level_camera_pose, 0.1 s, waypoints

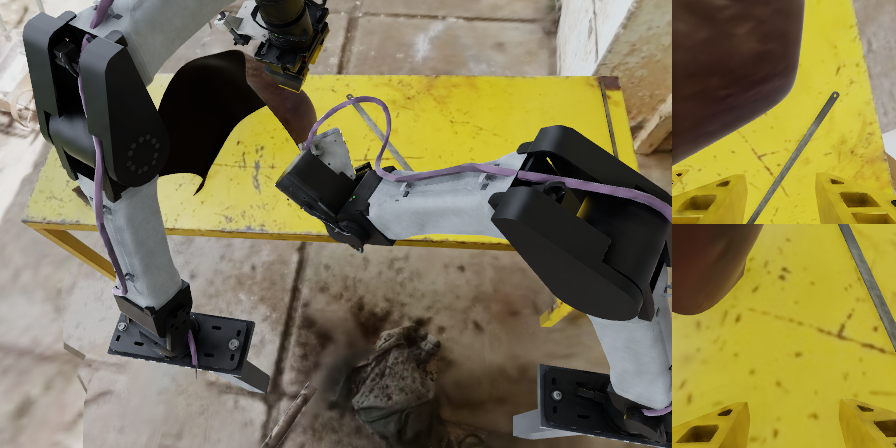R -43 660 399, -6 69 72, 94 -22 28, 45. L -96 527 522, 3 98 21, 44 -20 87, 36. Camera 704, -8 89 44, 100 9 0
R489665350494569572594478528045 L476632380503598521544480587036

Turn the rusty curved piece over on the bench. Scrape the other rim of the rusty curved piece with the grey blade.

R483659349494547588597483515045 L484641376504599515556486582036
